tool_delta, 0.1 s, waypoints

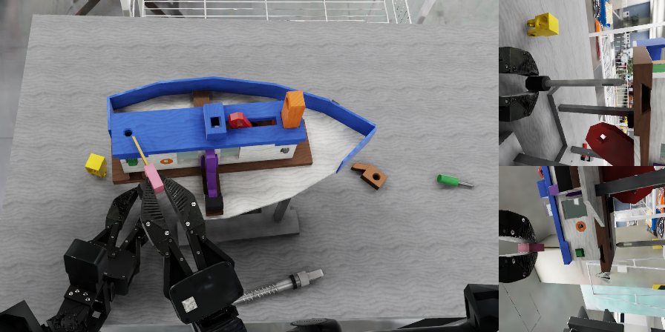R -62 603 238, -45 -26 86, -89 -1 -46, 12. L -107 838 310, 28 27 92, 96 1 -30, 21. Camera 867, 8 91 40, 100 -8 0

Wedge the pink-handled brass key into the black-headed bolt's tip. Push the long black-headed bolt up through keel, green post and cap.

R504501500500500500488 L502501499500500500479
